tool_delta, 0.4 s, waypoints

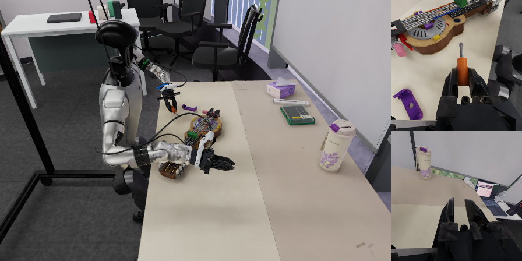R 109 601 643, 98 16 -14, -10 -25 -96, 21. L -107 704 1128, 31 62 -72, -90 -4 -43, 18. Camera 768, 0 59 81, 100 0 0

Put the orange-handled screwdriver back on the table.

R500500500500500500499 L486499500503497490485
